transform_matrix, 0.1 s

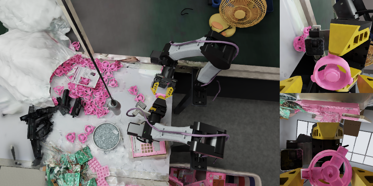R 219 -66 137, 24 95 -20, -96 21 -18, 51. L 224 -35 134, -17 -96 -24, -19 -21 96, 62. Camera 295 203 1088, 2 -27 -96, -100 -8 0
right matrix: 0.125 -0.962 0.244 0.219 -0.240 0.209 0.948 -0.066 -0.963 -0.177 -0.205 0.137; gripper: 0.051
left matrix: 0.968 -0.187 -0.168 0.224 -0.207 -0.208 -0.956 -0.035 0.144 0.960 -0.240 0.134; gripper: 0.062

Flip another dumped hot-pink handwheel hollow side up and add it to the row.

right matrix: 0.158 -0.974 0.164 0.214 -0.458 0.075 0.886 -0.076 -0.875 -0.216 -0.434 0.130; gripper: 0.040
left matrix: 0.978 -0.181 -0.108 0.224 -0.151 -0.247 -0.957 -0.019 0.146 0.952 -0.269 0.144; gripper: 0.063
